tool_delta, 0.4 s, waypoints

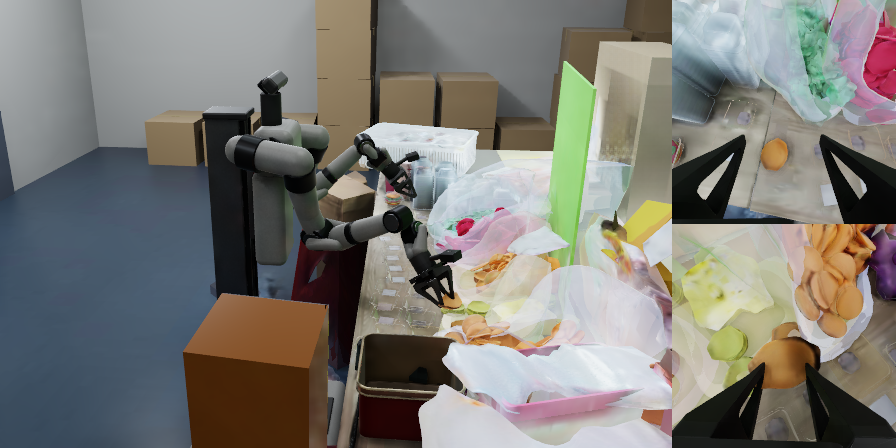R 282 764 1525, 50 76 -40, -64 1 -77, 49. L 268 693 2241, 70 71 5, 7 0 -100, 89. Base. Camera 833, 0 34 94, 100 0 0

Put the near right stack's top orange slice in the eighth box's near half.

R461511463512495483498 L504500500500501500500 B500500500
